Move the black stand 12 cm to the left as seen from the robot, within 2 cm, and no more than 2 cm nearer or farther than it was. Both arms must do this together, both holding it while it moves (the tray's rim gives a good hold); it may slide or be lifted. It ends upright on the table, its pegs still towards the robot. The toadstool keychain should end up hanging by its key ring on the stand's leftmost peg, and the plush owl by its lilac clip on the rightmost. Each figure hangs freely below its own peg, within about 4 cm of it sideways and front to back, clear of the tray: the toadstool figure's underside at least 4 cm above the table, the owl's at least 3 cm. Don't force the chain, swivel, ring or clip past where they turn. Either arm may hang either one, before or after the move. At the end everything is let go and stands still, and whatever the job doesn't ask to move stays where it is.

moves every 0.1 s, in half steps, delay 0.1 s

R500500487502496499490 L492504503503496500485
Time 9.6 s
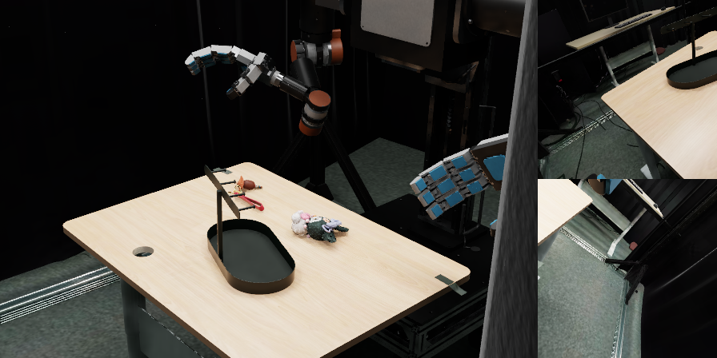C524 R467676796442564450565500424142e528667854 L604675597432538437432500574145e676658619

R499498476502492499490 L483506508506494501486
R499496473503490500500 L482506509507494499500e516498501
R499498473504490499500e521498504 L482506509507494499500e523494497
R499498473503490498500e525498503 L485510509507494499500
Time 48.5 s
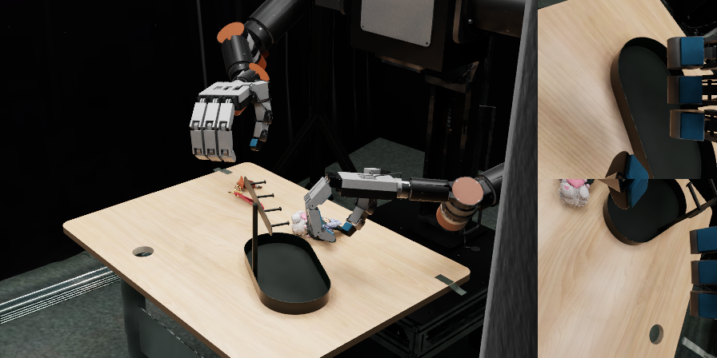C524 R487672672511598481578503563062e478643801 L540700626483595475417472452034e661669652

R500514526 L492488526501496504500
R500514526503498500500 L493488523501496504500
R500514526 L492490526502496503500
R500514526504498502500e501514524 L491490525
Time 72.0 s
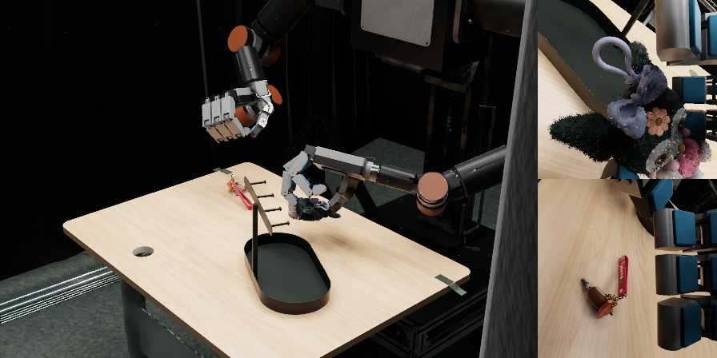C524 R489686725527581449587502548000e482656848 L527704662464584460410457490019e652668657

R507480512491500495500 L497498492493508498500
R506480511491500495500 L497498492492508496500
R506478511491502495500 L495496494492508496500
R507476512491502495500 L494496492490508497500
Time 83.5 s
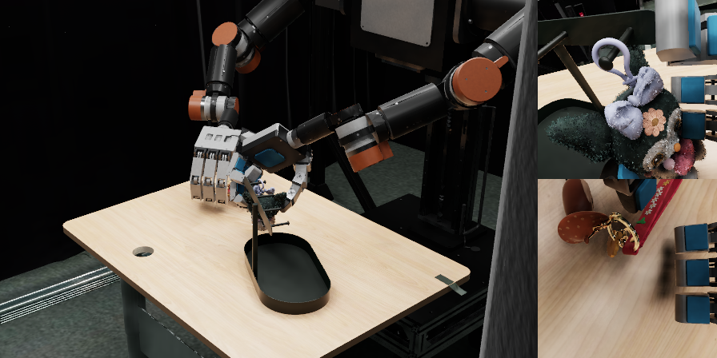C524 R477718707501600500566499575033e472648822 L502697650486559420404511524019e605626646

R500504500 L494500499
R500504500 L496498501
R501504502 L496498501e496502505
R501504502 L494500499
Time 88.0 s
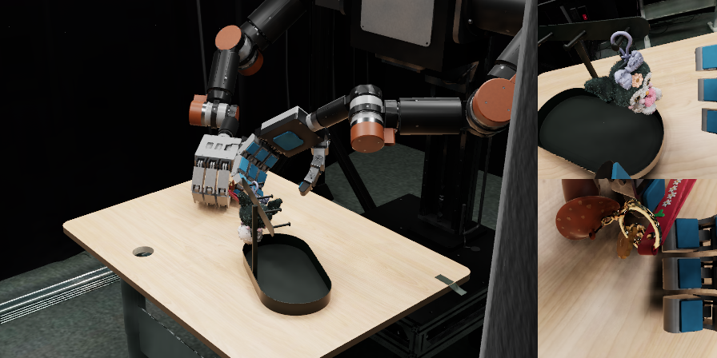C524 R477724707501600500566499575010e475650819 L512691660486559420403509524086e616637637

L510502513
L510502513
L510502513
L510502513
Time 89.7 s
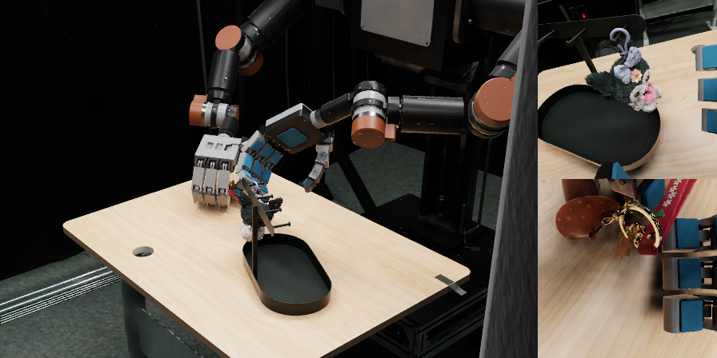C524 R477724707501600500566499575010e475650818 L515690663486559421404510524086e617637635

hold
hold
R500496500
R500492500
R498494501500500500495
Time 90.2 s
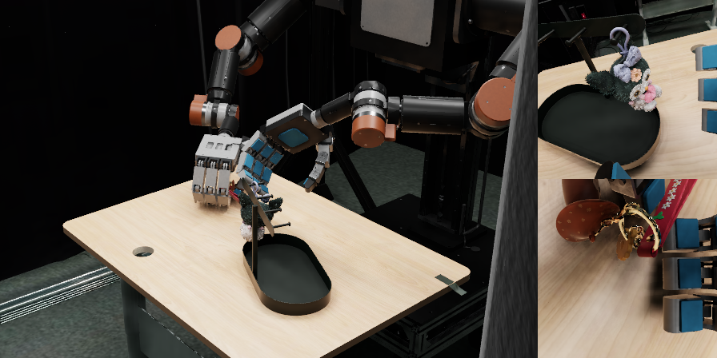C524 R478723707501600500566499575010e475650819 L515690663486559421404510525086e617637635

R498498501500500500495
R500500500500500500496
hold
hold
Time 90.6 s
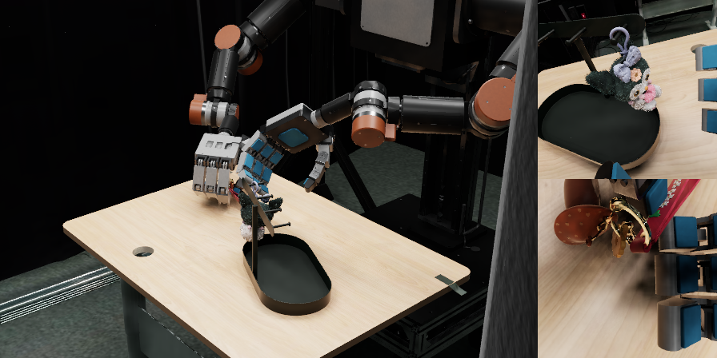C524 R478723707501600500566499575000e474649819 L515690663486559421404510525086e617637635

hold
hold
hold
R500498500
R500496500
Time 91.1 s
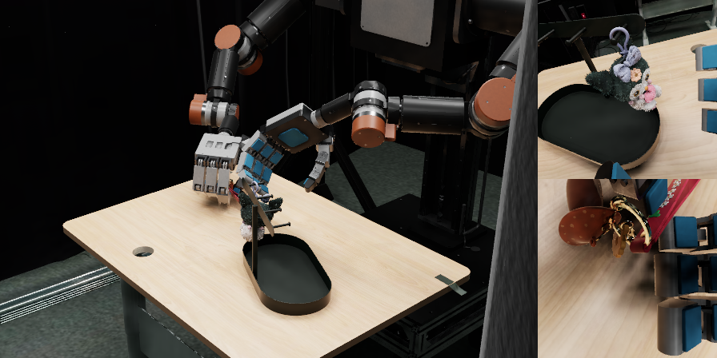C524 R478723707501600500566499575000e474649819 L515690663486559421404510525086e617637635

R499488498
R499480498
R501474502
R502468503
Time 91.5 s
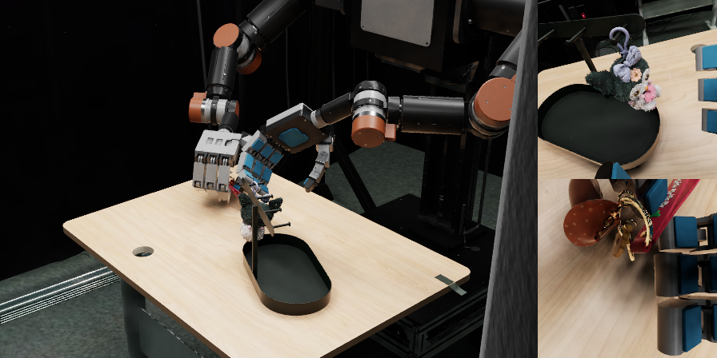C524 R478720707501600500566499576000e473649820 L515690663486559421404510525086e617637635

R501480502
R500494500
R500500500
hold
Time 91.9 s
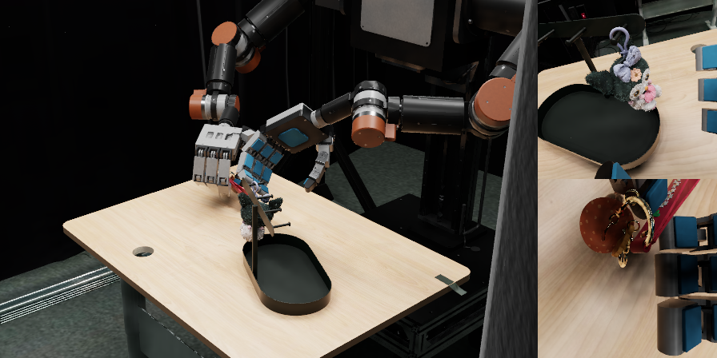C524 R478717708501600500566499575000e472648823 L515690663486559421404510525086e617637635

hold
hold
hold
hold
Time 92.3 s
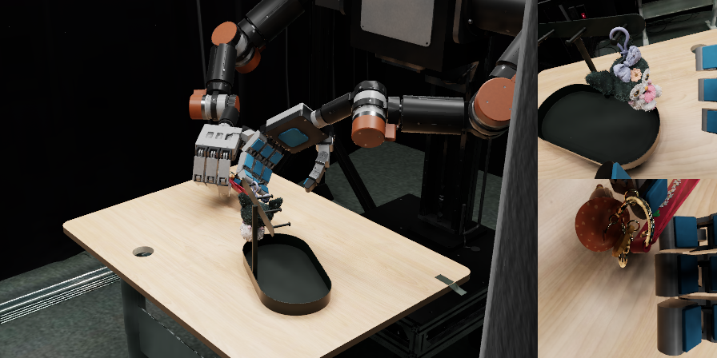C524 R478717708501600500566499575000e472648823 L515690663486559421404510525086e617637635

hold
hold
hold
hold
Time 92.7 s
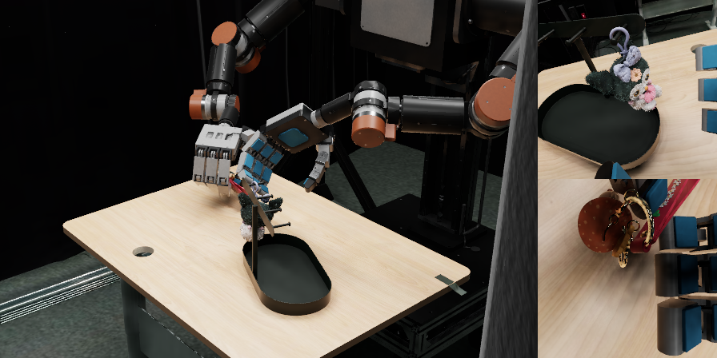C524 R478717708501600500566499575000e472648823 L515690663486559421404510525086e617637635

hold
hold
hold
hold
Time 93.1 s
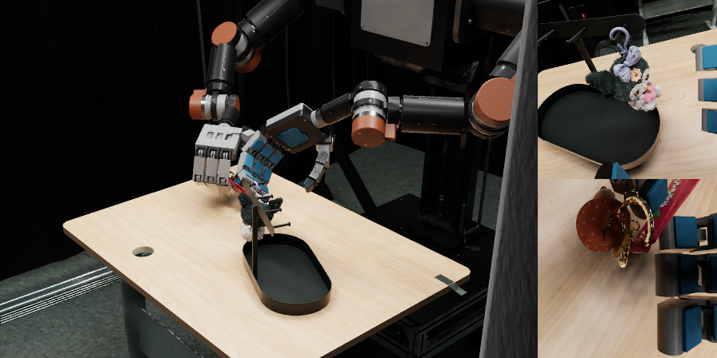C524 R478717708501600500566499575000e472648823 L515690663486559421404510525086e617637635

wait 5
R504484505492504493500 L506490505516496501500
R508466507483508488500 L513480510530494502500
R509464508482508486500 L515480509534492504500
R510464510482508486500 L515480509535490503500
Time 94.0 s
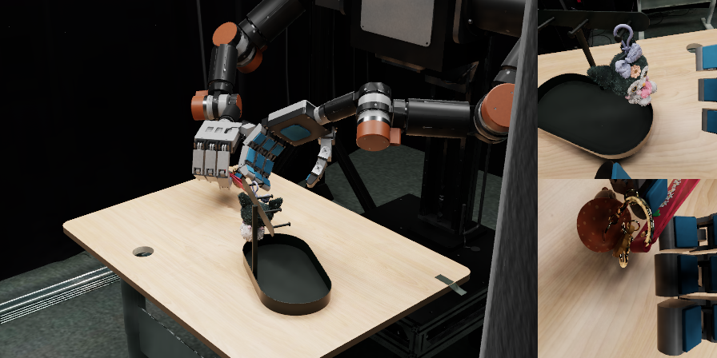C524 R479712708507599492568502573000e473650827 L517687665487570430403505523086e620639633

R512462509481510485500 L516480508535492503500
R513460507479510483500 L517478509534492504500
R512468506482508486500 L515484509527492502500
R511476504486506488500 L509488505521494501500
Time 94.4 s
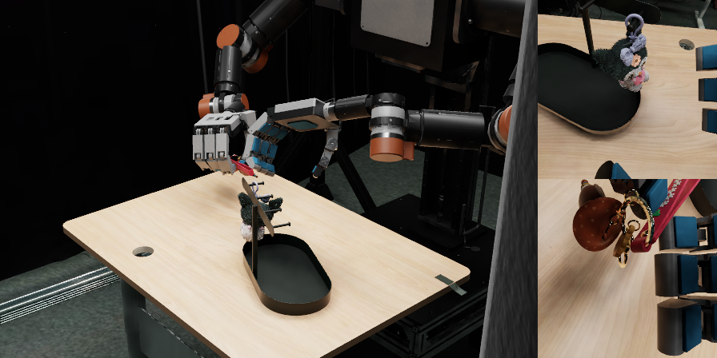C524 R481703710517596476574504568000e475652832 L520682667489585449401497517086e627645631

R511476504486506488500 L509488505521496501500
R510480503488504491500 L508492504516496501500
R510482503489504493500 L505492504514496502500
R511478501487506490500 L506488505517496502500
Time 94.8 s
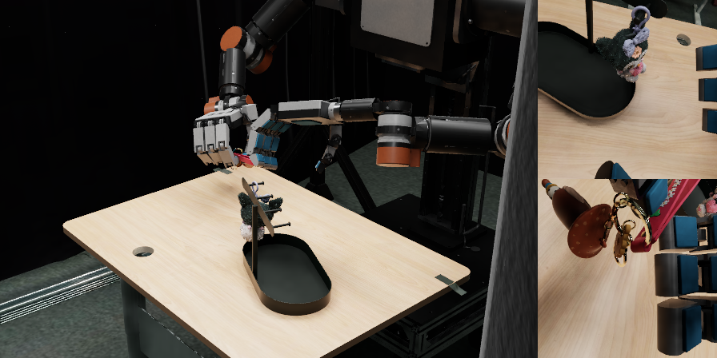C524 R483698710522591466576505564000e478655835 L522679668490592461401494513086e630648631

R514476502486506488500 L509488505518494501500
R511482501491504492500 L508492504516496501500
R512482499491504492500 L506492505517496502500
R516478498488506491500 L508488507520496502500
